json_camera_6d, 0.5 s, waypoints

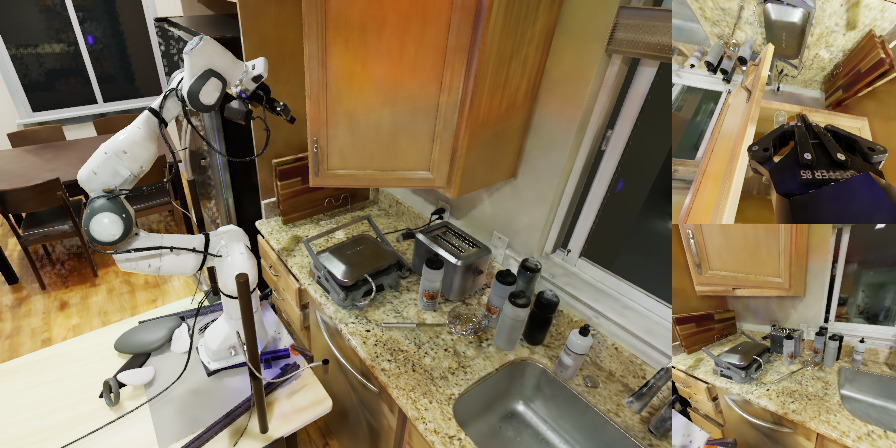R -139 -319 1216, 62 36 70, -61 -33 72, 3. Camera 1085, 0 -84 -54
{"arm": {"position": [-0.139, -0.319, 1.216], "rotation": [-0.488, 0.872, -0.013, -0.614, -0.334, 0.715], "gripper": 0.003}}

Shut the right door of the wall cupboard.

{"arm": {"position": [-0.135, -0.276, 1.148], "rotation": [-0.381, 0.922, -0.063, -0.764, -0.276, 0.583], "gripper": 0.000}}
